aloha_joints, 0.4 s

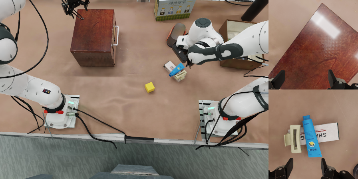R joints 36 -12 3 -156 -1 142 -80, 301 -283 134, -2 -4 -100, 86 51 -4, 61. L joints -16 -8 0 -120 -2 110 -54, 488 382 331, 0 0 -100, 63 -77 0, 88. Camera -248 27 1080, 34 2 -94, 4 -100 0
[-0.272, -0.140, 0.003, -2.090, -0.029, 1.914, -0.945, 0.99, 0.633, -0.205, 0.059, -2.715, -0.024, 2.483, -1.400, 0.70]

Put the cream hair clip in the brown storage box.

[-0.272, -0.140, 0.003, -2.090, -0.029, 1.914, -0.945, 1.00, 0.768, -0.355, 0.036, -2.895, 0.004, 2.553, -1.356, 0.70]
